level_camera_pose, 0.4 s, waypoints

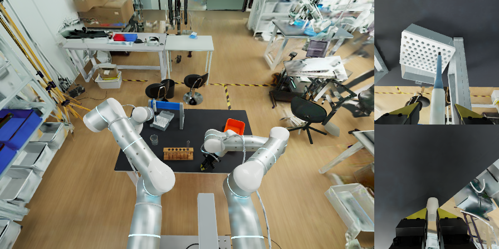R 139 1241 571, -52 80 -29, 50 1 -87, 12. L -268 1057 987, 6 72 70, -100 1 7, 39. Camera 1269, 1 77 63, 100 -2 0
R535810393448580471550501413012 L433764497506572570400501507039

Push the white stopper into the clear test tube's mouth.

R523777404444580479536500407000 L433764497506572570400501507040
